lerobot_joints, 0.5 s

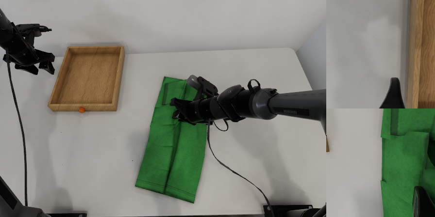R joints 34 107 -49 78 19 -24, 308 -27 55, 26 54 -80, -19 -78 -59, 12. L joints 14 126 -109 -2 67 17, 474 411 110, 15 -1 -99, -3 -100 0, 49. Camera 17 6 621, 49 2 -87, -3 -100 -4
{"right_j1.pos": 34.2, "right_j2.pos": 107.3, "right_j3.pos": -48.6, "right_j4.pos": 78.1, "right_j5.pos": 18.9, "right_j6.pos": -24.1, "right_grip.pos": 12, "left_j1.pos": 14.4, "left_j2.pos": 126.2, "left_j3.pos": -109.5, "left_j4.pos": -1.7, "left_j5.pos": 66.9, "left_j6.pos": 16.8, "left_grip.pos": 49}

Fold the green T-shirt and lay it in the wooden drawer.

{"right_j1.pos": 34.3, "right_j2.pos": 107.2, "right_j3.pos": -48.2, "right_j4.pos": 77.9, "right_j5.pos": 18.2, "right_j6.pos": -24.5, "right_grip.pos": 32, "left_j1.pos": 14.4, "left_j2.pos": 126.2, "left_j3.pos": -109.5, "left_j4.pos": -1.7, "left_j5.pos": 66.9, "left_j6.pos": 16.8, "left_grip.pos": 50}
